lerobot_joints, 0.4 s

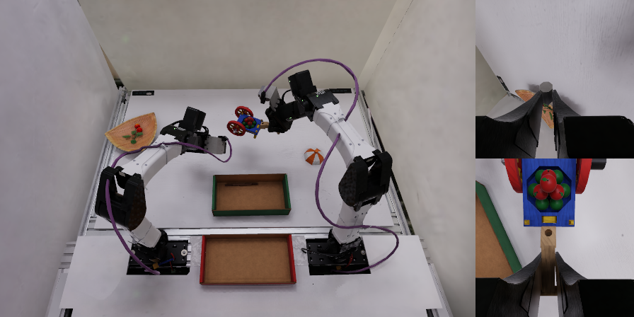R joints 19 105 101 -52 -33 -37, 389 -86 193, 26 67 -70, 92 -38 -2, 14. L joints -23 92 69 -37 -6 76, 380 206 110, 50 -9 -86, -86 9 -51, 13. Camera -181 18 937, 51 1 -86, 0 -100 -1
{"right_j1.pos": 19.2, "right_j2.pos": 104.6, "right_j3.pos": 101.3, "right_j4.pos": -52.1, "right_j5.pos": -33.0, "right_j6.pos": -36.7, "right_grip.pos": 16, "left_j1.pos": -22.9, "left_j2.pos": 91.8, "left_j3.pos": 68.9, "left_j4.pos": -37.2, "left_j5.pos": -6.0, "left_j6.pos": 76.0, "left_grip.pos": 15}

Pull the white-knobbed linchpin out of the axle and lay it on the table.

{"right_j1.pos": 19.1, "right_j2.pos": 104.6, "right_j3.pos": 101.3, "right_j4.pos": -52.1, "right_j5.pos": -33.0, "right_j6.pos": -36.7, "right_grip.pos": 0, "left_j1.pos": -18.0, "left_j2.pos": 116.5, "left_j3.pos": 95.7, "left_j4.pos": -64.1, "left_j5.pos": -0.2, "left_j6.pos": 108.1, "left_grip.pos": 0}
